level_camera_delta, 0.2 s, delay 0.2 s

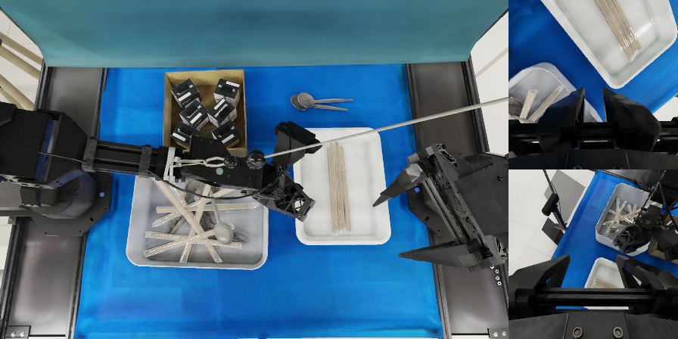R 192 459 44, -68 69 -27, -38 -1 93, 70. L 59 685 130, 33 94 4, 77 -25 -58, 25. Camera 832, -1 96 26, 100 1 0

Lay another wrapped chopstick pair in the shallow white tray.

R500500500 L390503462497572526505
